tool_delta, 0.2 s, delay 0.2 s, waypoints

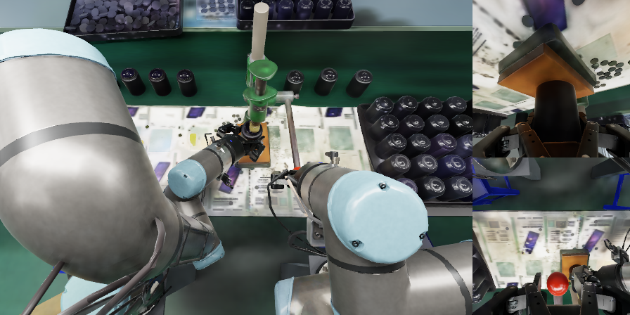R 129 502 163, 1 90 43, -100 0 1, 53. L 45 662 350, 52 54 66, -79 0 62, 64. Camera 750, -1 93 38, 100 1 0

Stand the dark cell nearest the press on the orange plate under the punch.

R502500509500499500448 L500497502499500500512
